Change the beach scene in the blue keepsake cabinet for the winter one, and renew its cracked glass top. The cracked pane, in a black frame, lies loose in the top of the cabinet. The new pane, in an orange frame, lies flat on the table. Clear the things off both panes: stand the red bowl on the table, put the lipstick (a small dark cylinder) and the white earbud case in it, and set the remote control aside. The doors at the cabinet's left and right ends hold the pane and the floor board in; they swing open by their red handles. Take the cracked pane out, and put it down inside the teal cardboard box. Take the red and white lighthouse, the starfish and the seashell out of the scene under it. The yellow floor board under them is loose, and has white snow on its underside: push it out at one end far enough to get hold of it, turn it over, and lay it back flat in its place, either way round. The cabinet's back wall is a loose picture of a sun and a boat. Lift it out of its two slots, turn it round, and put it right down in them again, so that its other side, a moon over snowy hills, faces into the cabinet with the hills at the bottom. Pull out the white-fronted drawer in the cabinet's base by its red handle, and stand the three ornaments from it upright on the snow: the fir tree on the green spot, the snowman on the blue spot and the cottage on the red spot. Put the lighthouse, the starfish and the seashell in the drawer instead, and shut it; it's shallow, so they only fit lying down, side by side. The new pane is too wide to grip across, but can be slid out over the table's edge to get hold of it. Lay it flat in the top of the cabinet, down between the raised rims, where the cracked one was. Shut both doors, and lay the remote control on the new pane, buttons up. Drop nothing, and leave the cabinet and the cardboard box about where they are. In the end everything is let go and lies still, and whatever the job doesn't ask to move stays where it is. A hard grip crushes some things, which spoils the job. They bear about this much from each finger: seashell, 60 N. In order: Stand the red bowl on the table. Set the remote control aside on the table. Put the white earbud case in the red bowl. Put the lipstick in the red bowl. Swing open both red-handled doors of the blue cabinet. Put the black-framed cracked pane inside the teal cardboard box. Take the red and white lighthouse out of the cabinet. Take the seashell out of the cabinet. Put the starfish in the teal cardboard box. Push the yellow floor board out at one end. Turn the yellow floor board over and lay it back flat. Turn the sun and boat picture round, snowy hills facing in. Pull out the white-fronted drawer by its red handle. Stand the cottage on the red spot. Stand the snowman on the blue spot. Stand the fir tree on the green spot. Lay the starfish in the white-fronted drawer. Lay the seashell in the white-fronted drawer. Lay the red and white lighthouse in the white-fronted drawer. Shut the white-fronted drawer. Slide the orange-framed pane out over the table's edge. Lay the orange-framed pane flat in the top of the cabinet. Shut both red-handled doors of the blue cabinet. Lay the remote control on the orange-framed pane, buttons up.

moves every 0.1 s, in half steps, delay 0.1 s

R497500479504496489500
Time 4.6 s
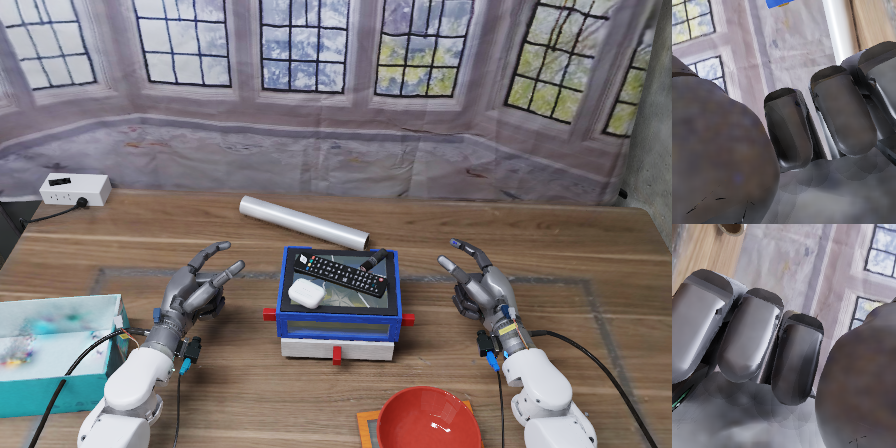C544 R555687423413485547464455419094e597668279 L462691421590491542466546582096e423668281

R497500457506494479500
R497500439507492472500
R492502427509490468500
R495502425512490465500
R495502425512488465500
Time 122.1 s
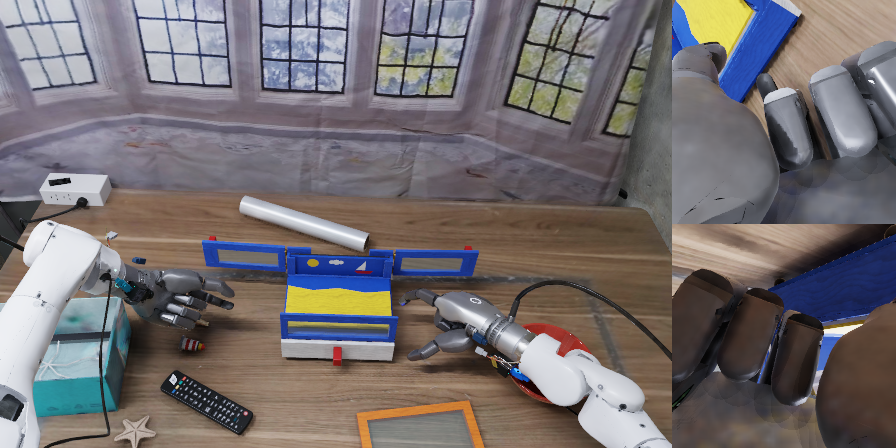C544 R543716404441580512508521403091e607659288 L461699407597519485483597515030e415643312

L549530528493464483500
L547530525493466483500
L532518512495480488500
L526516509496482490500
L523516514495478491500
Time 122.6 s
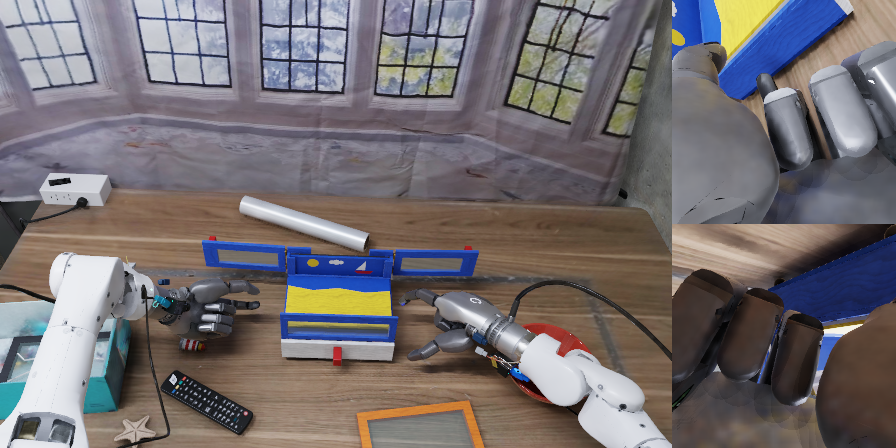C544 R543716404441580512508521403091e607659288 L470706415599508512492599506030e427654309

L528518510494480490500
L519512507498486491500e519518488
L514510506498488494500e511514488
L507514505497488497500
L511510504497490497500
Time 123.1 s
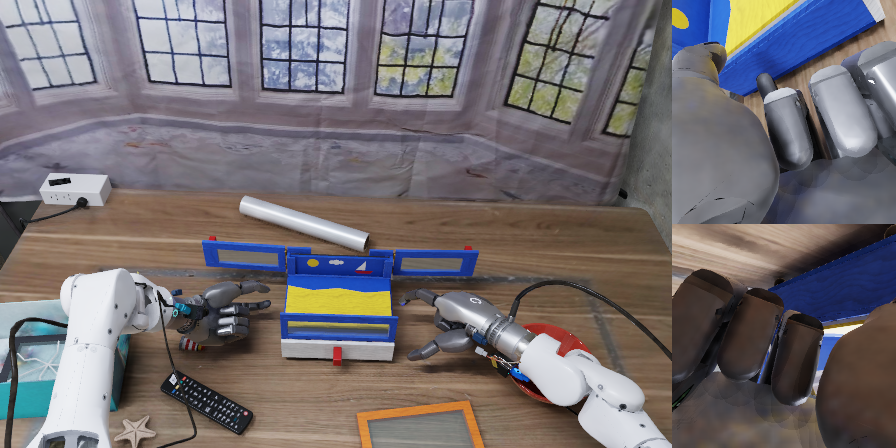C544 R543716404441580512508521403091e607659288 L475709417597503524496600503030e434658307

L513510502496490496500
L511510504498490494500
L511508504499490496500
L507506502499494499500
L503502500e492500497
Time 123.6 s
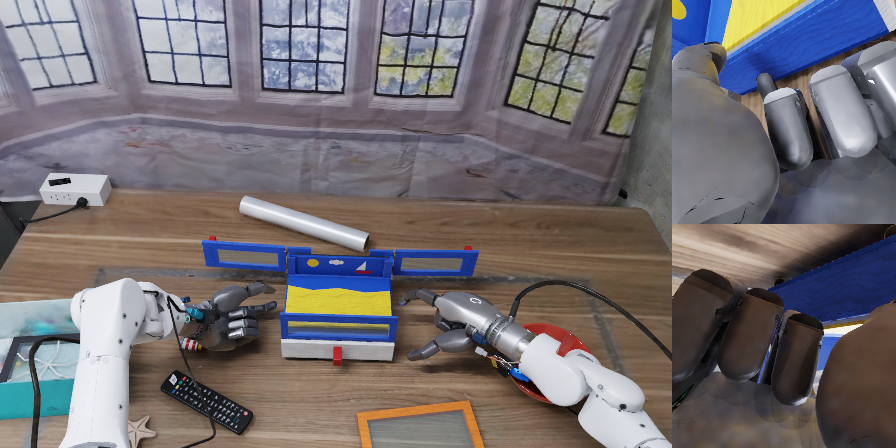C544 R543716404441580512508521403091e607659288 L478712418595500532499600501030e439661305

Le486498499
L492510497
L496506498
L497504497
hold
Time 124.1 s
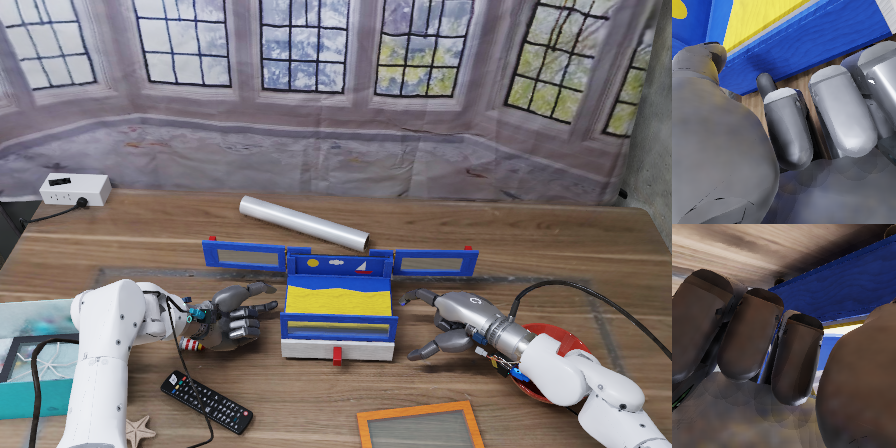C544 R543716404441580512508521403091e607659288 L478711419595500532499600500030e438661305

hold
hold
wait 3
R489502499 L506502500
R479502500 L513502499
R472502498 L517500498500500497500
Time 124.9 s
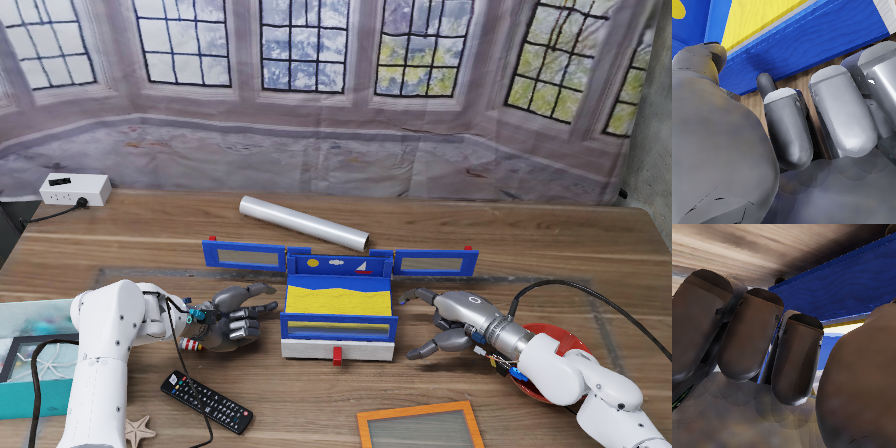C544 R542715404441580512508521403091e606659288 L478712418595501533499600500030e438661305

R470504497 L520500498
R469504495 L511500501
R468504497 L505498503e489498499
R466506495 Le483496499
R468508494 L494506500
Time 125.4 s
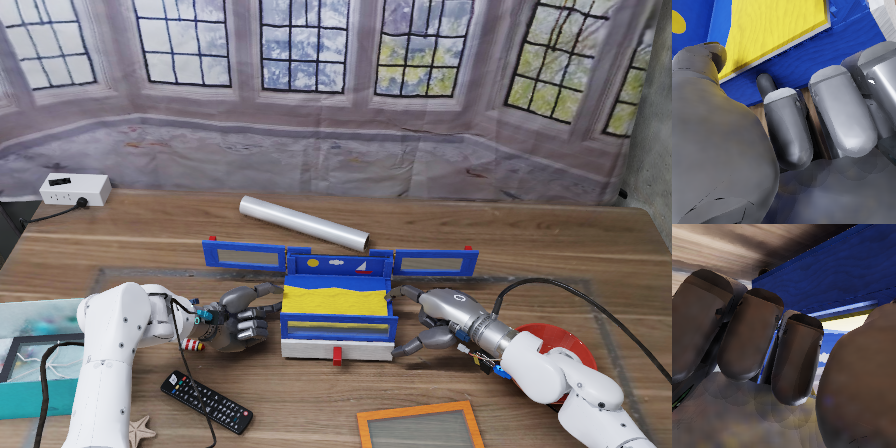C544 R535715405441579513507522403091e604661288 L481712418595499532501600500030e438662304

R479508492 L497504500
R491508492
R498508494 L503498500499500499471
R499508496 L501498501500500500471
R499508496
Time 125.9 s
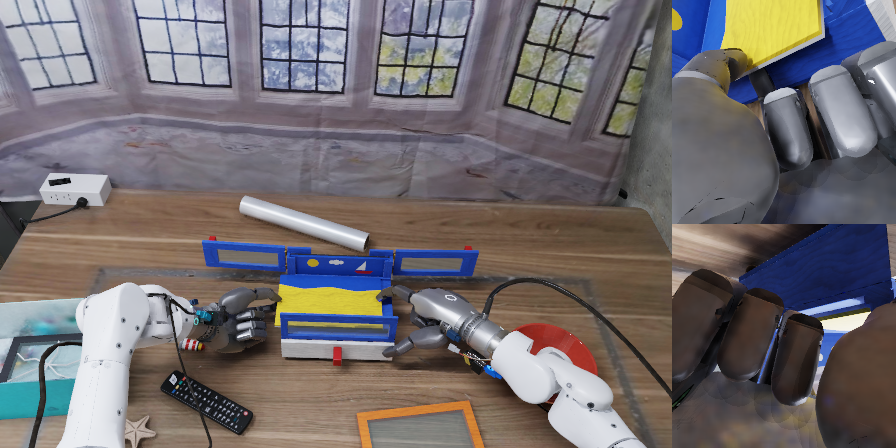C544 R532715405440579513508522403092e603662288 L481712418595500532500600500005e437661304

R499508496
R499508496
R520498496
R540490494
R557474498
R558462505
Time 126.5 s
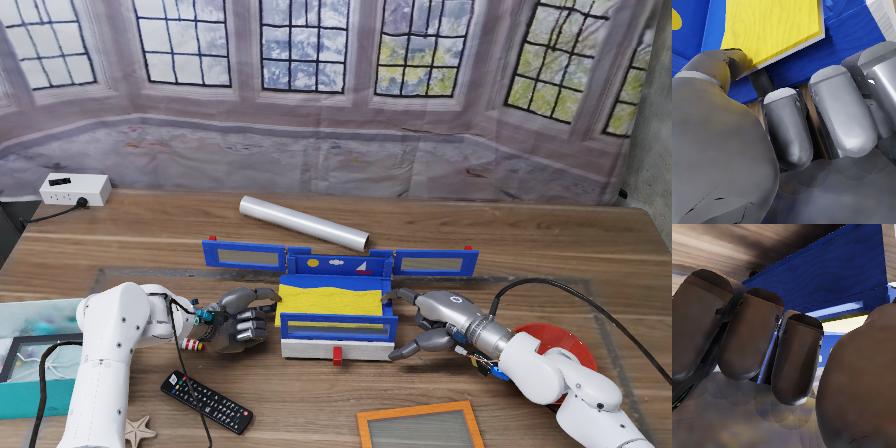C544 R538714403441580511509519402092e605660287 L481712418595500532500600500005e437661304

R546456507
R537464505 Le482496497
R525474504 Le479496497
R522476504 L496504498
R520476504
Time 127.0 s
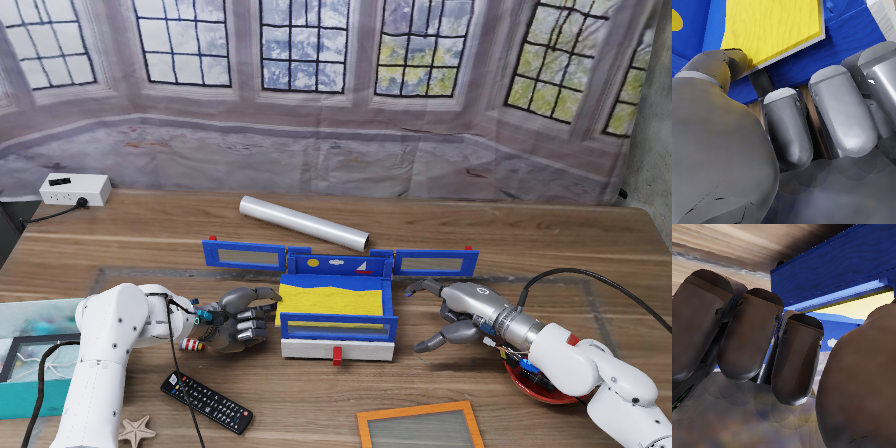C544 R545708403441580511508520402092e610657286 L481712418595500532500600501005e435661304

R518478505
R515478505
R515480505
R517480504 Le482496497
R517480504 Le480494499
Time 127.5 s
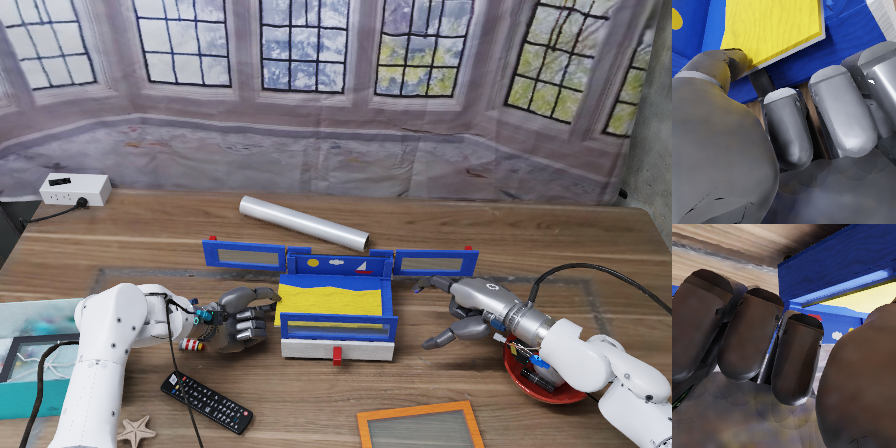C544 R549706403441580511508520402092e612656285 L481712418595500532500600500005e435661304

R512482505 L499504499
R507486505
R503488503
R501490504
R502490506
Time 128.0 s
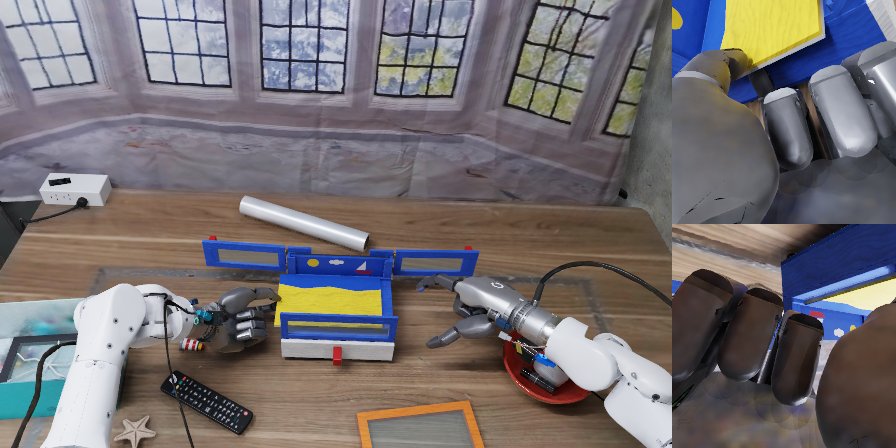C544 R550705403441580511509520402092e613655285 L481712418595500532500600500005e433660304

R502490506
R504492504
R503494503
R501496501
hold
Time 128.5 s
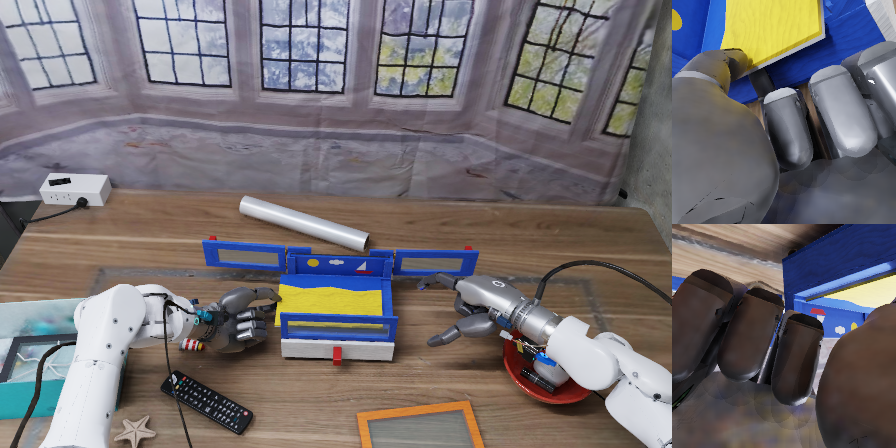C544 R551704403441580512508520402092e613655285 L481712418595500532500600500005e432660304

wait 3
L494500500
L487500501
L484500500
L483500502
L489500502500500500519
L494500502500500500519e487496501
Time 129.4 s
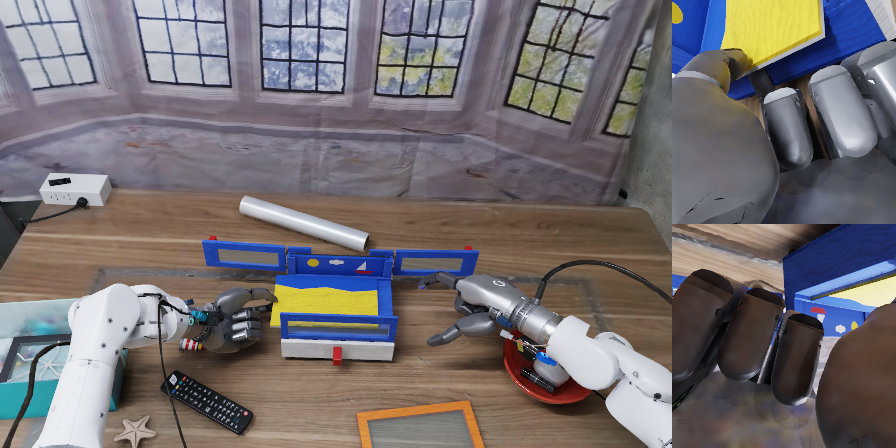C544 R551703403441580512508521402092e613655285 L478712418595500532500600500007e431660304

L499498501500500500511
L497502500
hold
hold
hold
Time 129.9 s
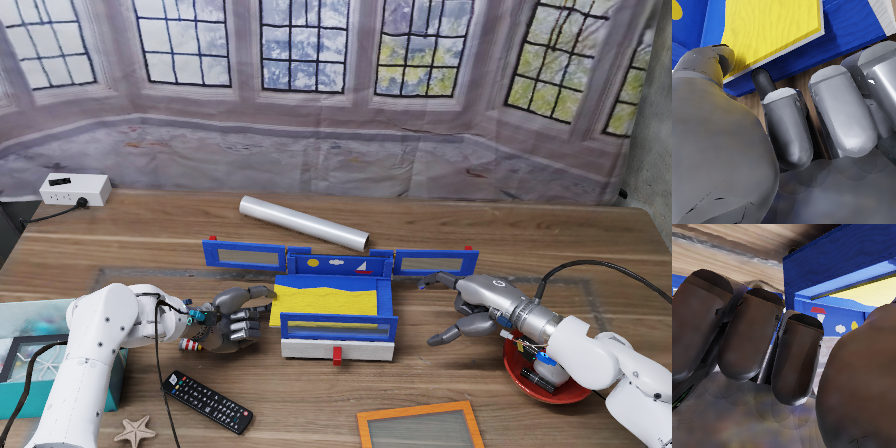C544 R551703403441580512508521402092e613655285 L478712418595500532500600500019e430659304

L506498500
L511498501
L516498500
L516498500
L510500499500500500480
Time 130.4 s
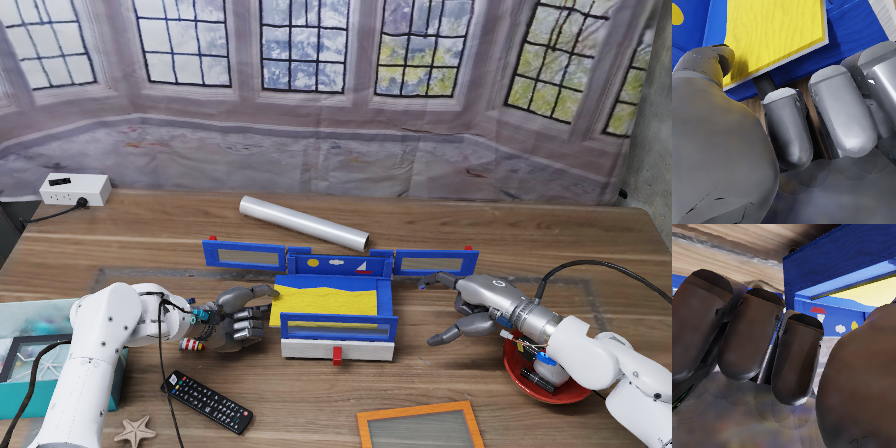C544 R551703403441580512508521402092e613655285 L480712418595500532500600500019e430659304

L504502499500500500480
Le492500497
Le492500497
L497504497
hold
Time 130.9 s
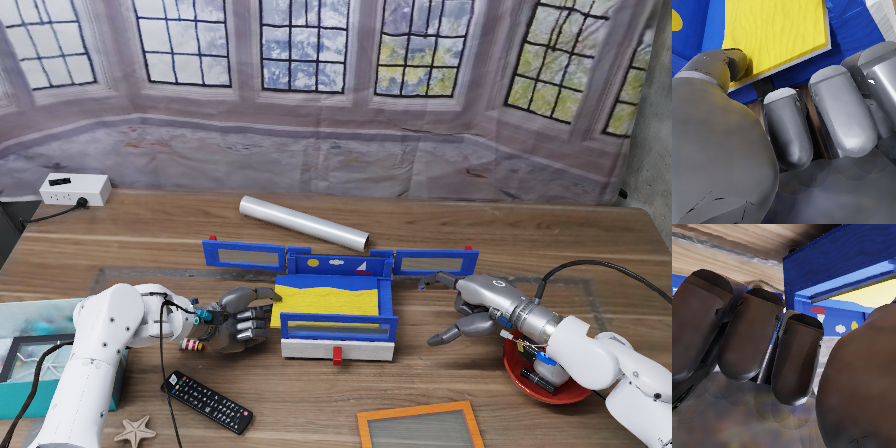C544 R551703403441580512508521402092e613655285 L481712418595500532500600500005e430659304

hold
hold
hold
R492484491508494501500 L501482499
R484466482516486500500 L501464499
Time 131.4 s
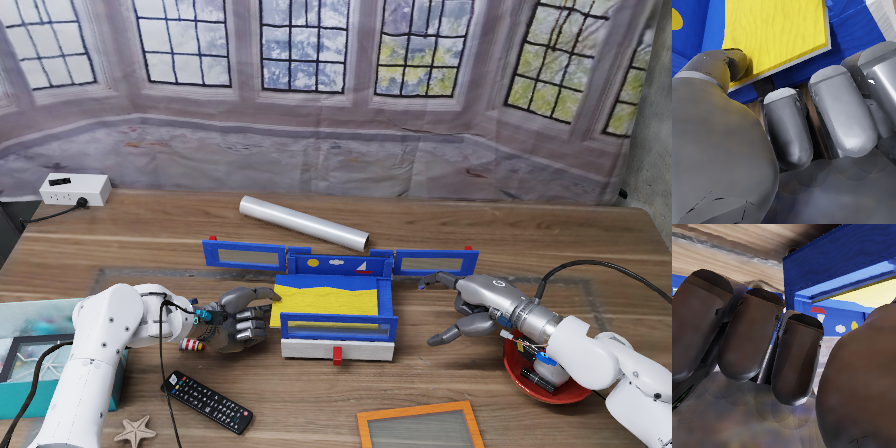C544 R550703403441580513509522403092e613655285 L480712418595500532500600500005e430659304

R475450472521480497500 L500438500
R472440466526478496500 L503422500
R468432461529476496500 L503408503e488492505
R471432459527476495500 L501398504503500495498e484486509
R470428457527476497491 L489418491511506488498
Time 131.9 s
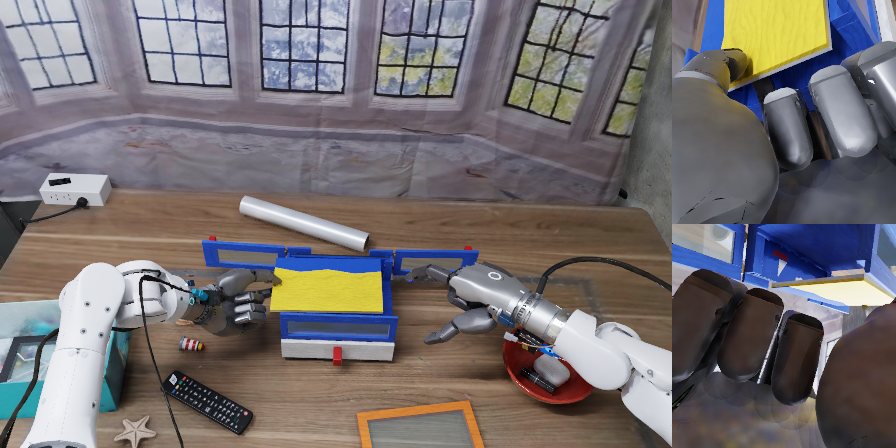C544 R543687394440578519529543414092e617651283 L481693417595499532501600499005e427658303

R471426456529476496491 L481438479517512477498
R473434457526478496490 L478462466516514475498e426484464
R475438460521480497493 L478478460512514481498e427478466
R481454469516484497500 L481492463509512486498
R481454469519484497493 L484488461509514486498
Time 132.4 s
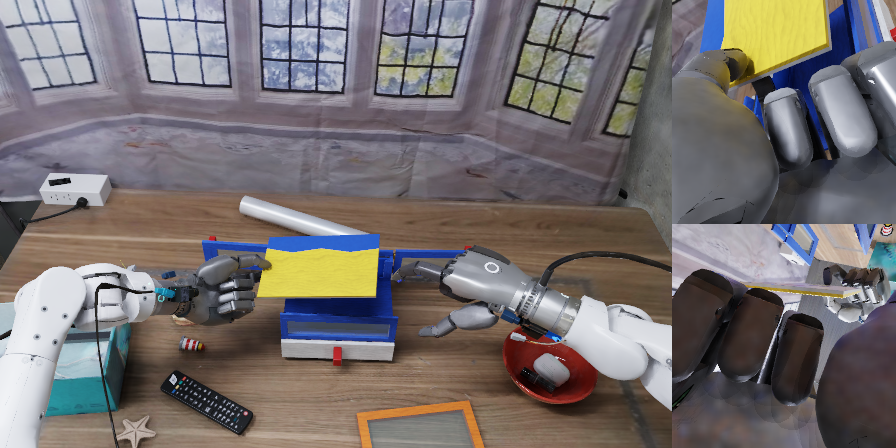C544 R537672385438575524543557431078e621647283 L478681411595477520521597511005e416655299

R477446465521482497493 L486476457512516481498
R479446468519482497500 L484480461512512484498
R479448468519482497493 L484482458509512484498
R479446465520482496492 L486476448512514481498e466486474
R479450468517484498500 L484476455512512484498e472486477
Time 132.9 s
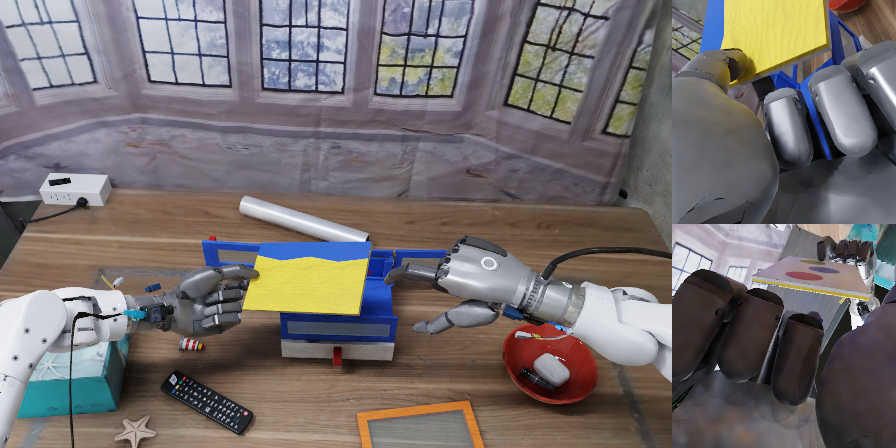C544 R532660376436573526555566448063e622644284 L475674400591460505539590518005e409653293

R475444463521482497493 L482478444512516484498
R469436453524476494492 L484464431516518475498
R464428447527474495489 L482458428516518473498
R463432450527474495493 L482460425516518473498
R462444451527474495493e505470527 L487466440514516477498
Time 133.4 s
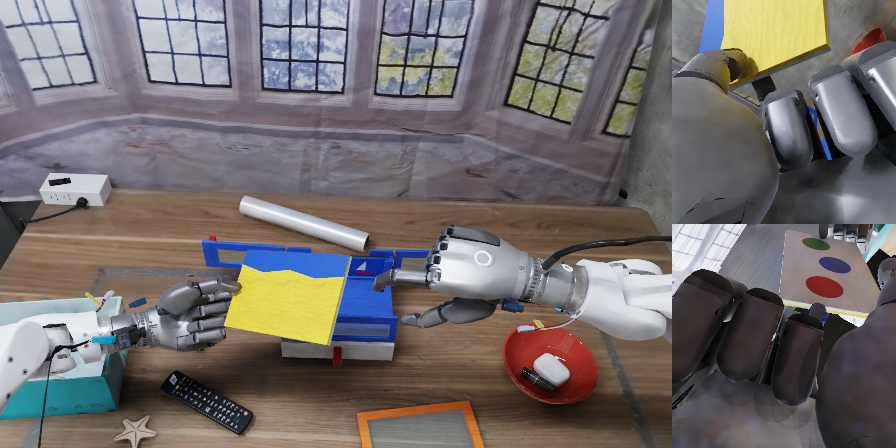C544 R525645365434570527565572474046e623641287 L471663384580442484560577523005e403652287

R459448456526476496495e505468530 L490476453509512484498
R469470468517484495500 L495486473505506490498
R465476467517482495500 L498494489
R458478462520478493500 L499496499
R466478471516482497500e498476528 L499496501
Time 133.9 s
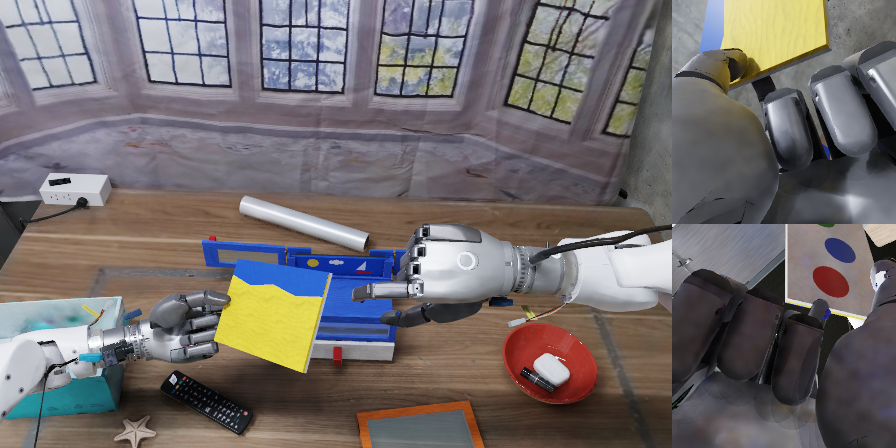C544 R515635354432567528571571503039e623636294 L469659376572436475569569522005e402652284

R469488480514486498500e500474524 L499496501
R467500481513486494500 L499496501
R465498475512484495500 L499496501
R470496481511488498500 L499496501
R484498491506494500500e504480510
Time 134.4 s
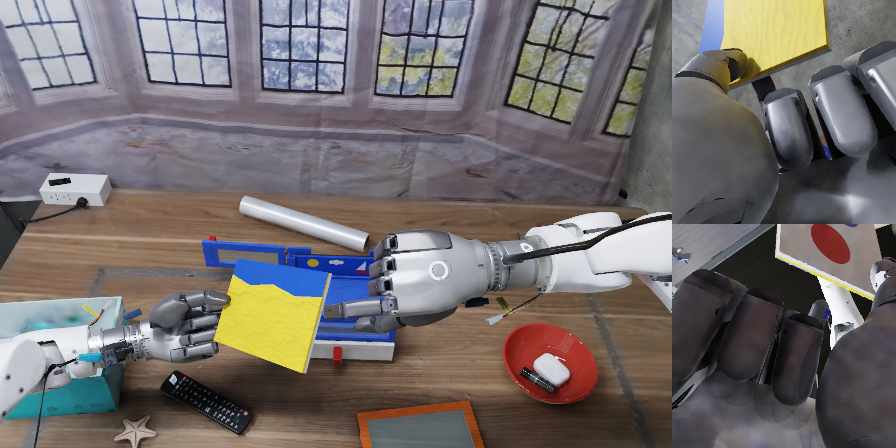C544 R508633350431566528572568518039e621633300 L469659376572436475569569523005e402652284

R488502492504494499500e508474509
R488510495504494496500
R482506492503494497500
R483504493504494499500
R485506495506494498500e501486510
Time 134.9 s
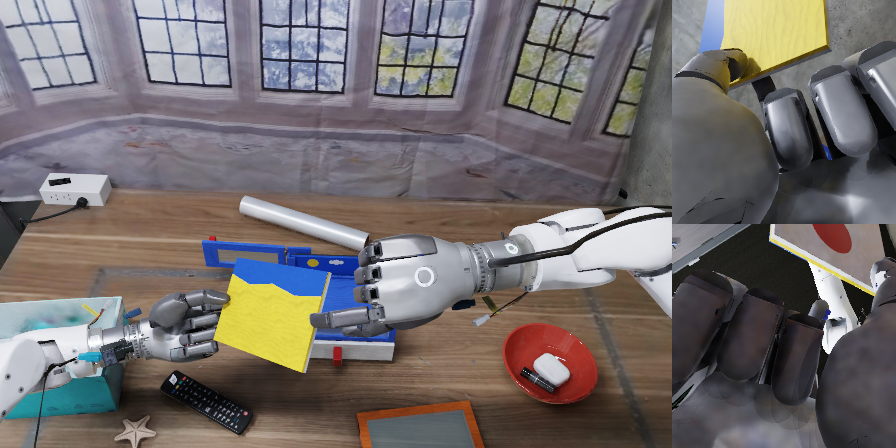C544 R505634348430566527571566524039e621631303 L469659376572435475569569523005e402652284

R485504492504494499500e502482509
R490506495 Le493492501
R495504497 Le493492501
L501506499
L501504499
